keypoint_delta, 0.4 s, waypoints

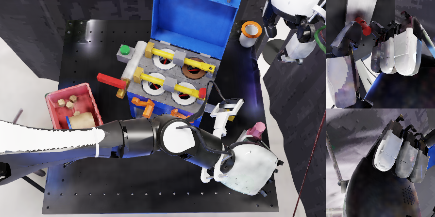R 225 520 363, -41 91 -12, 28 0 -96, 35, tips 32 101 72, 33 40 78, 25 75 6, 39 75 -6, 52 74 -22. L 166 683 178, 6 99 16, 95 0 -33, 13, tips 23 -87 66, 22 -46 69, 23 -72 9, 39 -70 -3, 56 -67 -12. Camera 721, 1 92 40, 100 -1 0

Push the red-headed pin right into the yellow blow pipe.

R500500500498500505501500494t500499500i500500500 L479368562480499509503499492
